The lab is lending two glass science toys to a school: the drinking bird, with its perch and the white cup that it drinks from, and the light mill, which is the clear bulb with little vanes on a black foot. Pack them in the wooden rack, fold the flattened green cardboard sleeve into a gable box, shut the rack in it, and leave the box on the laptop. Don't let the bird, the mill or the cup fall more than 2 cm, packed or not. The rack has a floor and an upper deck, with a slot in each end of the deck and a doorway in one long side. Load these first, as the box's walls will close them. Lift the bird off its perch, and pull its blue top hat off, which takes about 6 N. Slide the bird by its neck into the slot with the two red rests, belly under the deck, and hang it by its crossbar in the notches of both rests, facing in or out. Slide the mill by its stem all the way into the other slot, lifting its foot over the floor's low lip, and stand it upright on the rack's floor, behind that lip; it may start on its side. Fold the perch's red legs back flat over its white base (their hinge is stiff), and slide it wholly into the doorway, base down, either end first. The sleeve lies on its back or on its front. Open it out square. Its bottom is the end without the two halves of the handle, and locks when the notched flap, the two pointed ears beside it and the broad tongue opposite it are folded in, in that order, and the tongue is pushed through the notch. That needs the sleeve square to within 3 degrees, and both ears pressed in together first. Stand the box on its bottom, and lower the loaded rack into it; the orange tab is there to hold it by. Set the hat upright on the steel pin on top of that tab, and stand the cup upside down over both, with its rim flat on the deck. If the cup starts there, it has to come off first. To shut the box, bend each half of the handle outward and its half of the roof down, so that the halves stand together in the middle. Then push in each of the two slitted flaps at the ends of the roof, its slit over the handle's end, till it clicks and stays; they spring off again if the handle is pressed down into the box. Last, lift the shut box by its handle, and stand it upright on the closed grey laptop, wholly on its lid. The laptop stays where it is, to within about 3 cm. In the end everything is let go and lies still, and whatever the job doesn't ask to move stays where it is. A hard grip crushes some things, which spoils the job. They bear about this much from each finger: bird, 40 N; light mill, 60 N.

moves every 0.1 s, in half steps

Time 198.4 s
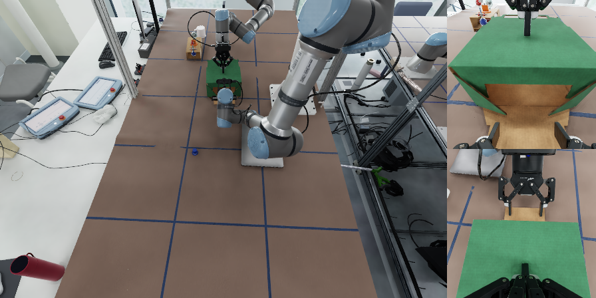C554 R497723557501594466400500497000 L498747523498571571600499503087

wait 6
L499500512
L499500524
L499500534
L499502532
L498502536
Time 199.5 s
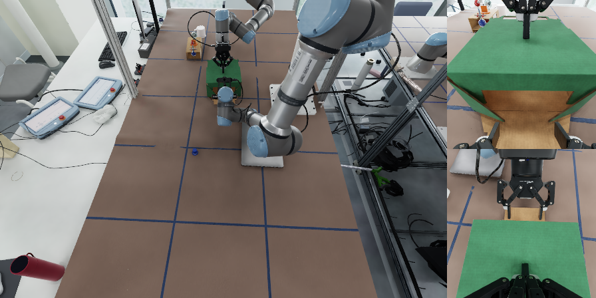C554 R497723557501594466400500497000 L499747526498571571600499503087

L498502539
L499502544
L498502536
L498502539
